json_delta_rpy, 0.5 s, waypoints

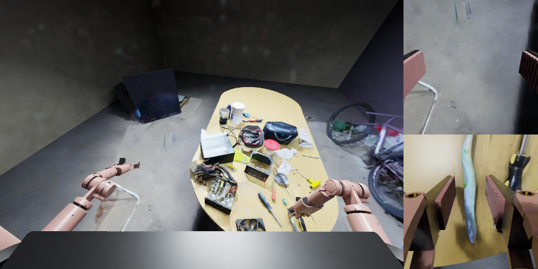R 299 -483 33, 1 -1 -100, -7 -100 1, 30. L 569 443 122, 73 0 -68, 2 -100 2, 81. Base. Camera 58 -1 847, 73 0 -68, 0 -100 0

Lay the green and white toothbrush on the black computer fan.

{"right": {"position": {"x": 0.0, "y": 0.6, "z": -15.2}, "rotation": {"roll": 0.1, "pitch": 0.0, "yaw": -0.1}, "grip": 0.00}, "left": {"position": {"x": 0.0, "y": 0.1, "z": 0.0}}}
